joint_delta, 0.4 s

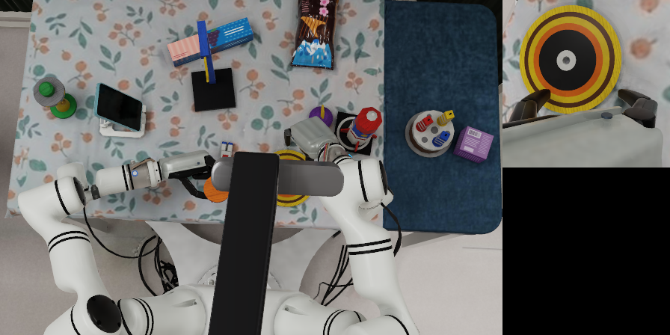R joints 102 -93 -46 -98 -33 57 28, 385 -111 31, -35 19 -92, 84 50 -22, 75, tips -2 55 131, -2 147 138, -12 91 82, -30 90 78, -49 95 76. L joints -55 -99 33 -50 99 87 -85, 275 64 110, -70 -71 0, 71 -70 -1, 19, tips 15 76 132, 18 119 138, 22 87 83, 39 88 76, 57 95 71. Camera 70 -19 1449, 20 1 -98, 5 -100 0

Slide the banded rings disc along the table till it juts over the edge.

R486479503521509502495499t500500500i500500500 L499501500500500502500481t500500500m500500500
